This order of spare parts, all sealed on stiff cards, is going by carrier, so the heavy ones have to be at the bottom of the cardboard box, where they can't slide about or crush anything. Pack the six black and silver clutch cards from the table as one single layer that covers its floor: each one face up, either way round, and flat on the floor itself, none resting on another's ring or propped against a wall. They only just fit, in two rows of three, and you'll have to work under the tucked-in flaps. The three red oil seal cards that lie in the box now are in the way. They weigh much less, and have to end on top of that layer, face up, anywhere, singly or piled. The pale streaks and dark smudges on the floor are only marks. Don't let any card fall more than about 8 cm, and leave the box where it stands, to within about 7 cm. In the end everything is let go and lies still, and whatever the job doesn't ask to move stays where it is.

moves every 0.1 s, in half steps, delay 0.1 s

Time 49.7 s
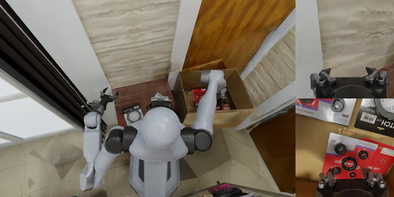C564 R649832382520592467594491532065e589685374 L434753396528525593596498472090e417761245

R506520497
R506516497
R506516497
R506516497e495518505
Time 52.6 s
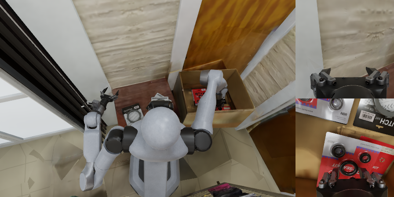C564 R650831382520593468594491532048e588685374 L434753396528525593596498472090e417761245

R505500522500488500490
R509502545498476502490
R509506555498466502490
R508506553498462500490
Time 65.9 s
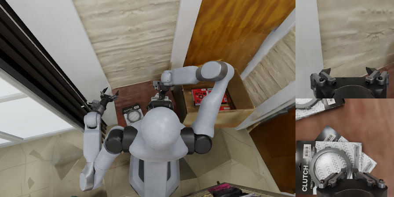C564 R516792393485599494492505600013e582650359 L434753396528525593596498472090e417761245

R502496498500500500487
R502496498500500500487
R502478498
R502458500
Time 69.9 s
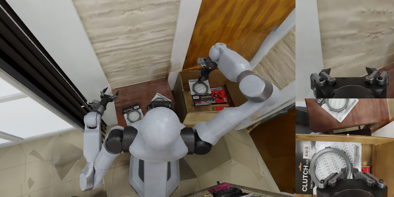C564 R586747405489599496489503599013e609636324 L434753396528525593596498472090e417761245

R573506517e503506508
R572508515502500498490e497504510
R572516515
R570524516
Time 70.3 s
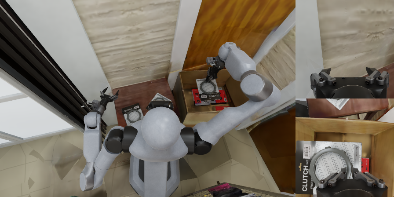C564 R600748408489599496489503599013e611638325 L434753396528525593596498472090e417761245

R564540512
R556546513e505520528
R543556509e502520532
R539564507
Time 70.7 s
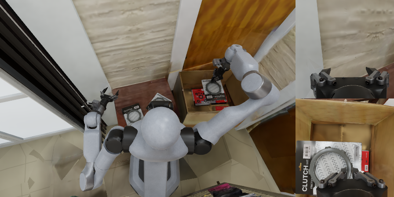C564 R612756411489599497489502599013e614642329 L434753396528525593596498472090e417761245

R525570503
R516574502
R506574499
R504576498
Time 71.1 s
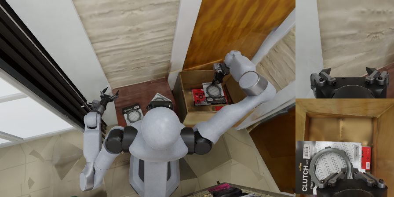C564 R617769412490599497489502599013e616647334 L434753396528525593596498472090e417761245

R500576498
R498576496
R498576496
R498576496
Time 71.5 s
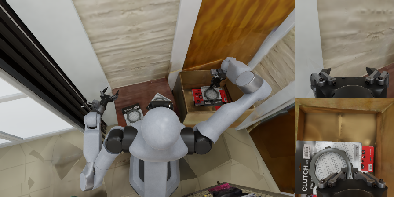C564 R617784412490599497489502599013e617653340 L434753396528525593596498472090e417761245

R500578496
R502576498
R502574498
R500574500
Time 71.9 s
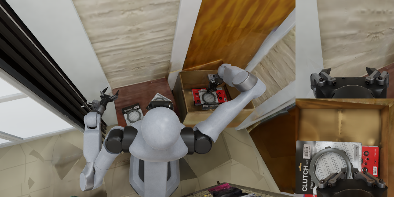C564 R617799412490599497489502599013e618660346 L434753396528525593596498472090e417761245

R502574498
R501576494
R502572484e493536527
R501570476e495532523
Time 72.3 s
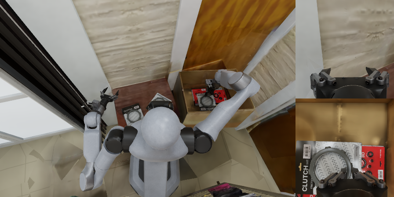C564 R617813411489599497489502599013e618668351 L434753396528525593596498472090e417761245

R503562459
R501558445
R503550437
R500544436
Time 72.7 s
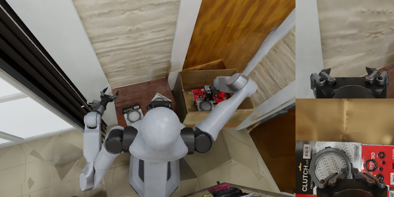C564 R618825404490599497489501599013e619673353 L434753396528525593596498472090e417761245

R501528456
R500528468
R499530476
R498534470
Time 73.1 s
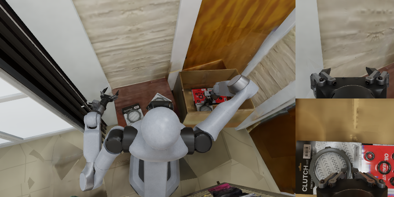C564 R618831396490599497489502599013e621675352 L434753396528525593596498472090e417761245

R499528476
R500524486
R501520492
R502518496
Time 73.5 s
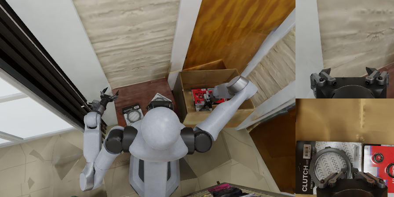C564 R618836393490599496489502599013e621678353 L434753396528525593596498472090e417761245

R502516500
R500516498
R500516500
R500514500
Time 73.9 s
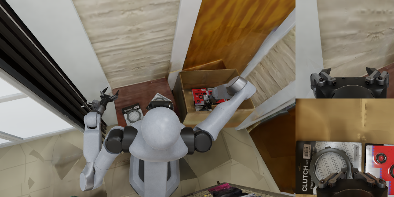C564 R618839392490599496489502599013e621680354 L434753396528525593596498472090e417761245

R500508502
hold
hold
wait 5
R500500500500500500535
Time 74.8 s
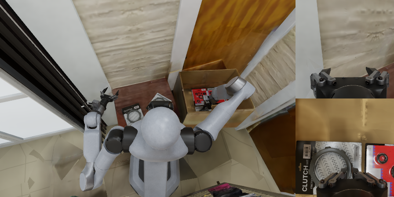C564 R618840392490599496489502599013e621681354 L434753396528525593596498472090e417761245

R500498500500500500535
R500498500500500500529
R500498500500500500511
R508476497500510498500
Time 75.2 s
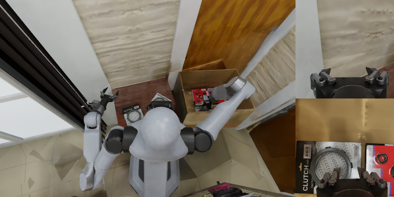C564 R618840392490599497489502599045e621680354 L434753396528525593596498472090e417761245

R516456496500520498500
R537464493500530496500
R555480487499536494500
R561490485497540494500
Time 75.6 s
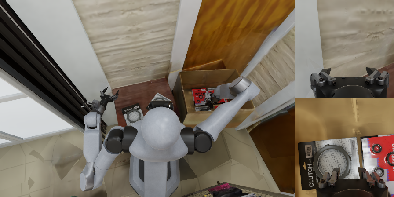C564 R623834393492600498506502600046e624676350 L434753396528525593596498472090e417761245

R559490489499540494500
R558490493499538494500
R555490491499540494500
R558490493499540492500
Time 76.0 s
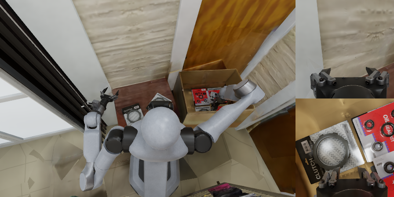C564 R635832391495600499534503594046e628676345 L434753396528525593596498472090e417761245

R559490489499538494500
R537494493500522496500
R534494494500518496500
R534494494500520498500
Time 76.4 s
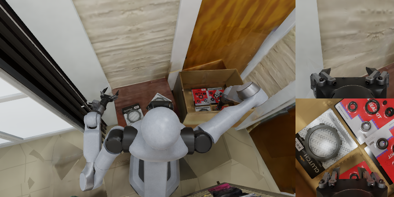C564 R645831391499600499554501584046e631676342 L434753396528525593596498472090e417761245

R537494493500518498500
R529496492500514498500
R524496495500510498500
R522496495500508498500
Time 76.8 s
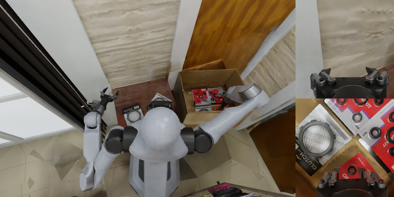C564 R652830390500600499563501578046e632677340 L434753396528525593596498472090e417761245

R518496496
R515498494
R517498494
R518498496
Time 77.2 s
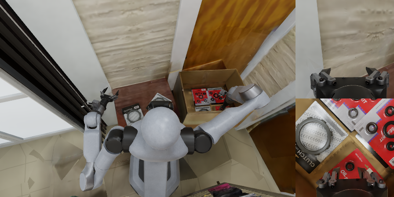C564 R655829389501600499565500576046e632677339 L434753396528525593596498472090e417761245

R514498496
R508500497
R503500496
R502500496
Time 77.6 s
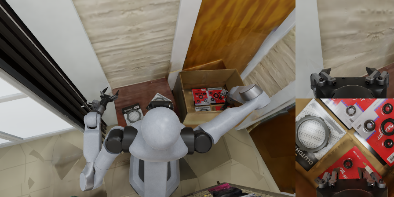C564 R657829389501600499565500576046e633677339 L434753396528525593596498472090e417761245

R502500496
R502500496
hold
hold
hold
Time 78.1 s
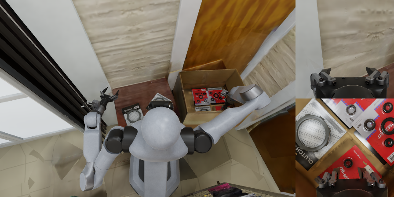C564 R657829389501600499565500576046e633678339 L434753396528525593596498472090e417761245

hold
R500520500
R500534500
R502538498
R504530500
R502524502
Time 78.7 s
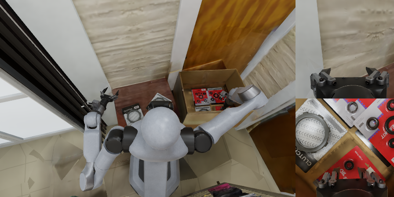C564 R657834389501600499565501576046e633681341 L434753396528525593596498472090e417761245

R502518502
R502516502
R502516504
R500516504
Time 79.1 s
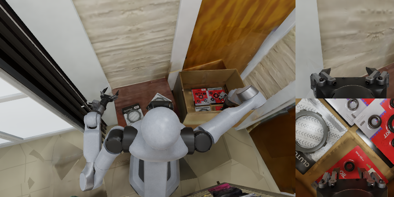C564 R657838388501600499565501576046e633684342 L434753396528525593596498472090e417761245

R500516504
R500510504
R500504504
hold
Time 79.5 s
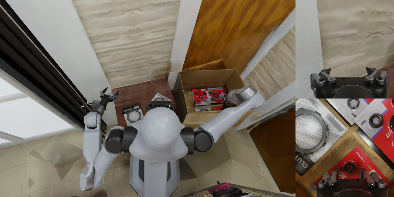C564 R657840388501600498565501576046e633686343 L434753396528525593596498472090e417761245

hold
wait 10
R500502504500500500460
R500502504500500500460
R498502500500500500464
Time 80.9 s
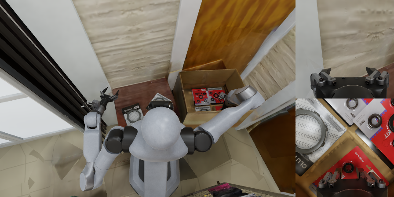C564 R658840389501600499565500576032e633686343 L434753396528525593596498472090e417761245

R498502498500500500472
R498502498500500500472
R498502498500500500472
R498482498
R498462498
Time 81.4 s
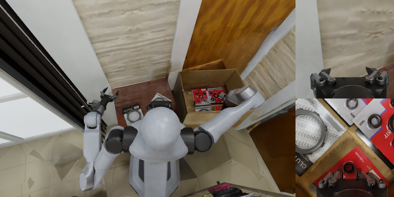C564 R658840389501600499565500576028e633686343 L434753396528525593596498472090e417761245

R500454502
R498458500
R498476498
R500492498
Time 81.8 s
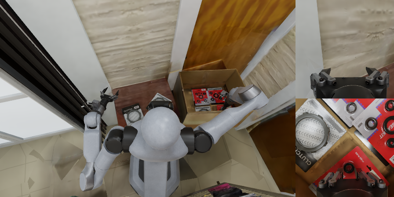C564 R657832389501600499565500576028e633680340 L434753396528525593596498472090e417761245

hold
hold
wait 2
R474500499
R448502500
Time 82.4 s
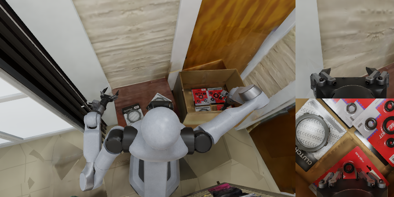C564 R657832389501600499565500576028e633679340 L434753396528525593596498472090e417761245

R426504503
R422504505
R422504503500494502490
R422504503500492502490
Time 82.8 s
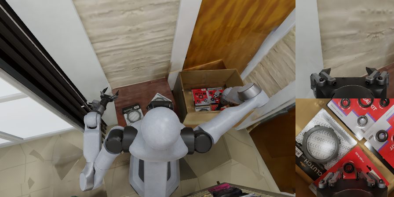C564 R644833389501600499565500576028e631677341 L434753396528525593596498472090e417761245

R424504501500494500490
R422504501500494500490
R422504501500492500490
R426504501500494500490
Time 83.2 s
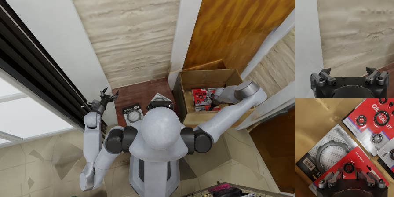C564 R629833389501600499562500579028e629675344 L434753396528525593596498472090e417761245

R451504498
R460504499498498502490
R464506500
R460506501
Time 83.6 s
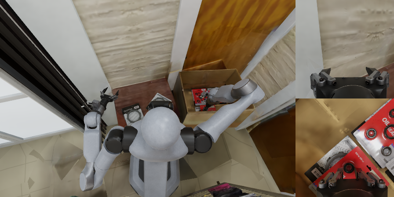C564 R619834389501600499560501580028e626675346 L434753396528525593596498472090e417761245

R468506498e479496523
R482504500e478494521
R492508499
R494512497
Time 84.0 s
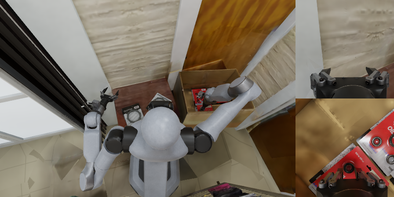C564 R614835389500600498560501580028e623675349 L434753396528525593596498472090e417761245

R490512501
R492514503
R496516502
R498516502
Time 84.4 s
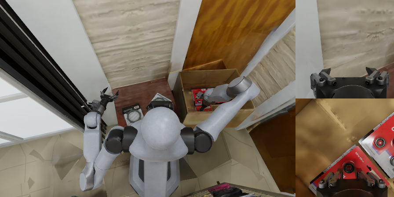C564 R612837389501600498560501580028e623676351 L434753396528525593596498472090e417761245

R498512504
R500506504e489502511
R500502504e489498509
R502500504
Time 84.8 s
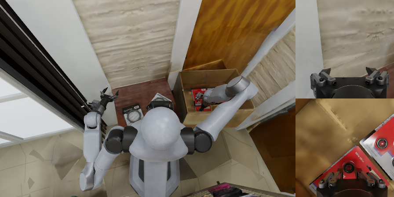C564 R612839389500600498560501580028e622678352 L434753396528525593596498472090e417761245

R502500504
R500500504
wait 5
R500500500500498500516
R500498500500498500516
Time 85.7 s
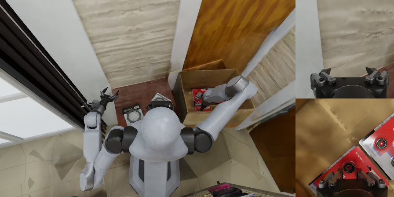C564 R612839389501600498560501580028e621677353 L434753396528525593596498472090e417761245

R502498498500500500514
R500498498500500500505
R500472498
R500448498
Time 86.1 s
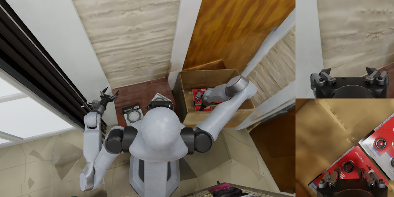C564 R612838389501600498559501580042e621676352 L434753396528525593596498472090e417761245

R498416502
R498398498
R498386502e478406454
R500384500e468406453
